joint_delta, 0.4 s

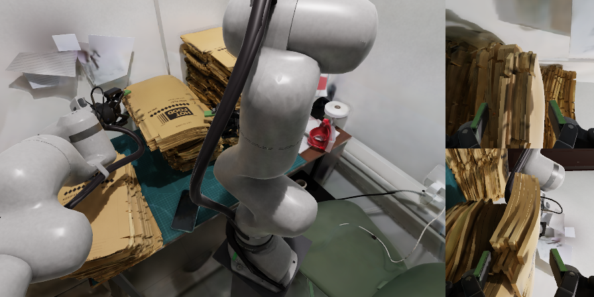R joints -97 -2 24 -153 66 83 116, 313 -477 249, 75 66 -11, 7 9 99, 80. L joints -45 61 5 -54 -109 141 27, 644 -404 241, 19 -96 -18, 5 -17 98, 80. Camera -122 4 795, 42 -55 -72, -79 -61 0

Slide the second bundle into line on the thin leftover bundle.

R501509496500502495512499 L492481510485521508486499
